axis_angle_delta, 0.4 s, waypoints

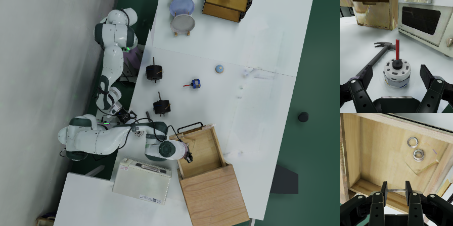R 646 -322 386, 38 -6 -92, -65 69 -32, 32. L 256 -283 91, 80 -55 -26, -57 -82 0, 87. Camera 503 -193 1554, -1 5 -100, 97 25 0

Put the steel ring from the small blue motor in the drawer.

right position: 0.9 -4.2 -8.5; rotation: 0.58 0.45 -0.68 16.3; gripper: 0.0
left position: 0.0 0.0 0.0; rotation: -0.73 0.68 -0.06 0.1; gripper: 8.8
